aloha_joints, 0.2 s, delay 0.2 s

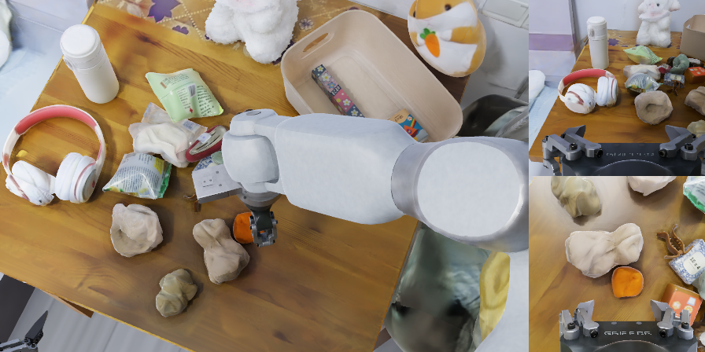R joints -142 -91 70 79 64 -29 -37, 470 13 81, 0 3 -100, 96 29 1, 74. L joints 128 -72 -75 -136 -28 31 30, 302 347 188, 79 -20 -58, -24 -97 0, 102. Camera 148 -17 1156, 35 2 -94, 5 -100 0
[2.241, -1.262, -1.307, -2.380, -0.496, 0.546, 0.529, 1.00, -2.483, -1.593, 1.217, 1.379, 1.116, -0.499, -0.653, 0.72]

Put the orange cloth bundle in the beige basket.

[2.241, -1.262, -1.307, -2.380, -0.496, 0.546, 0.529, 1.00, -2.558, -1.598, 1.252, 1.331, 1.035, -0.523, -0.681, 0.74]
